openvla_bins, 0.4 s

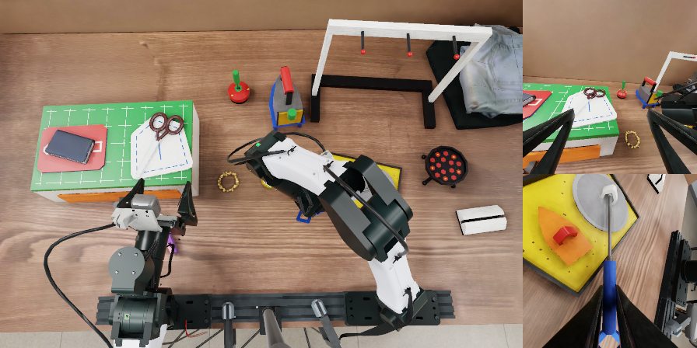R 150 73 877, 63 39 68, 39 60 -70, 16. L -192 24 739, 11 -92 37, 99 6 -15, 95. Camera 903, 0 -32 -95

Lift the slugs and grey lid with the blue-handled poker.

134 123 129 127 129 133 0 128 128 128 128 128 128 255
